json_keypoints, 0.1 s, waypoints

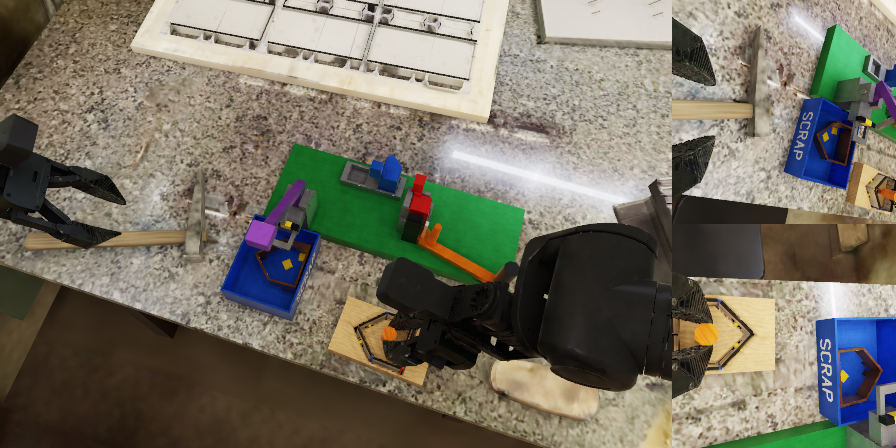R 356 11 59, 4 43 -90, 100 -9 0, 20. L 407 450 95, 20 -60 -77, -95 -30 -2, 48. Camera 168 42 796, 41 12 -90, 27 -96 0
{"right": {"points": [351.4, -40.9, 166.9, 335.8, 13.0, 59.0, 375.4, 9.5, 58.8]}, "left": {"points": [382.3, 521.8, 187.6, 374.2, 439.6, 94.0, 439.4, 460.3, 95.2]}}

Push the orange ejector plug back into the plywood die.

{"right": {"points": [349.4, -40.9, 161.1, 344.7, 11.9, 53.0, 364.6, 10.2, 53.1]}, "left": {"points": [382.0, 521.5, 187.8, 374.0, 439.5, 94.0, 439.7, 460.4, 95.5]}}
